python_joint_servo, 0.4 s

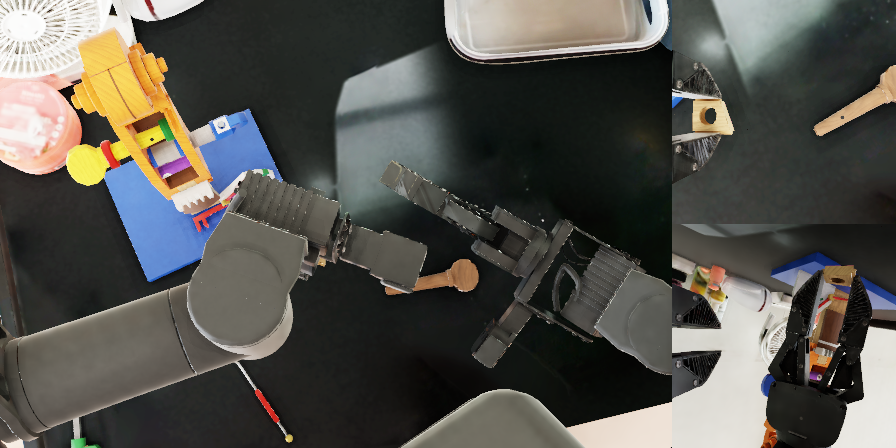R joints -12 -74 86 -133 64 52 -28, 334 -144 145, 85 52 -2, -13 26 96, 21. L joints -69 22 -98 -119 -25 51 -82, 323 -33 49, 1 -5 -100, -68 73 -5, 33. Camera 190 1 928, 16 -8 -98, -46 -89 0
right.servo_j([-0.210, -1.300, 1.506, -2.324, 1.115, 0.916, -0.485])
right.gripper.move(0.021)
left.servo_j([-1.211, 0.382, -1.702, -2.070, -0.436, 0.892, -1.437])
left.gripper.move(0.033)

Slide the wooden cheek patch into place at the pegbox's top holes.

right.servo_j([-0.196, -1.234, 1.604, -2.319, 1.611, 1.059, 0.045])
right.gripper.move(0.022)
left.servo_j([-1.187, 0.480, -1.572, -2.145, -0.388, 0.713, -1.288])
left.gripper.move(0.000)
